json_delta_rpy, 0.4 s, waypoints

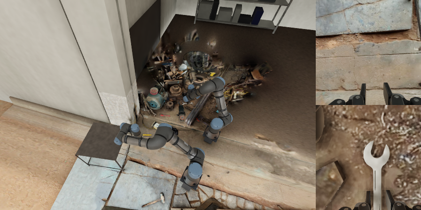R 456 -637 212, 0 -1 -100, 59 -81 1, 26. L 603 262 327, -9 -2 -100, 98 19 -9, 29. Camera 35 817 1882, 34 -55 -76, -85 -53 0

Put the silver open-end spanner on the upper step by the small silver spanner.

{"right": {"position": {"x": -1.4, "y": 0.2, "z": -2.7}, "rotation": {"roll": 0.0, "pitch": 0.0, "yaw": -0.5}, "grip": 0.00}, "left": {"position": {"x": 0.0, "y": -0.1, "z": 0.1}, "grip": 0.34}}
